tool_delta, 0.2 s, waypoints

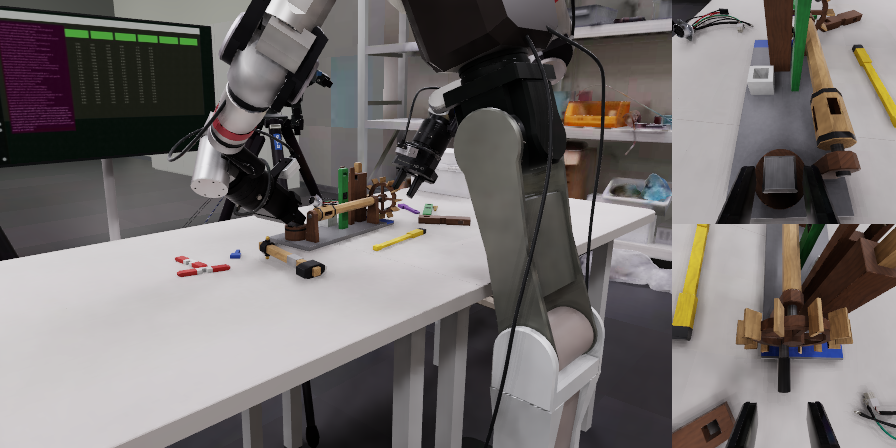R 170 237 1342, -51 81 -28, -74 -24 63, 37. L -97 257 1118, 52 58 62, 76 0 -65, 35. Camera 316, 0 24 97, 100 0 0

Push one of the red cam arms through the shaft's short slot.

R500500500500500500499 L503501489500500500506
